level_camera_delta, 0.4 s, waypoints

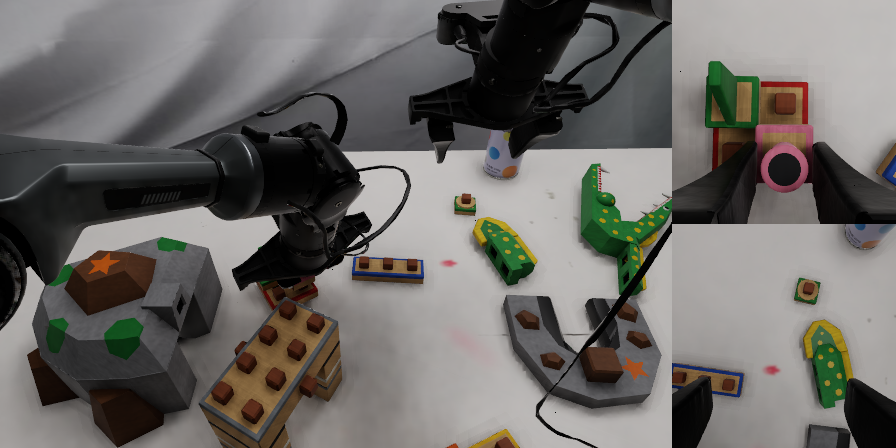R 143 278 419, 0 93 36, 100 -1 3, 75. L -65 421 371, -18 92 34, 87 -1 50, 31. Camera 471, -3 68 73, 100 5 0

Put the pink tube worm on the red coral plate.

R500500500500500500501 L502502497500501499488
